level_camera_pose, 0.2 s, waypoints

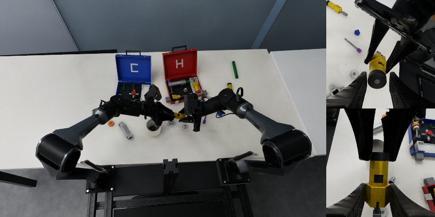R 84 760 363, -68 73 4, 1 -4 100, 33. L 32 736 362, 89 47 -1, 22 -43 -88, 31. Camera 922, 0 88 47, 100 0 0
R521690341432573504501496600033 L508684341589547499522457412031

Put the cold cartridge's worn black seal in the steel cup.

R521690341432573504501496600018 L508684341589546499521458412030
